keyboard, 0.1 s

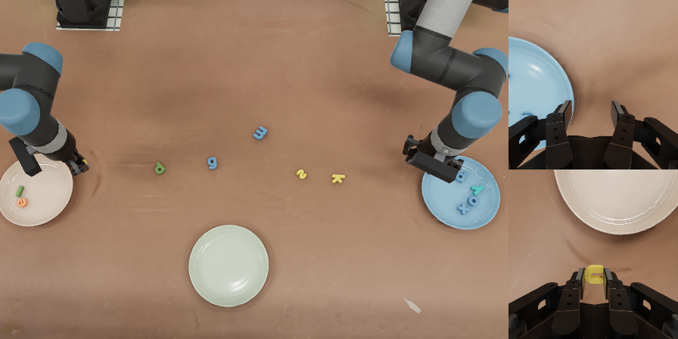R -453 958 345, 0 100 -1, -57 1 82, 21. L 403 965 339, 1 100 1, -87 0 50, 47. Camera 1055, -1 95 32, 100 2 0

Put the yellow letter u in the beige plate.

R> a25 f1 s16 x21 L> a28 w2 q2
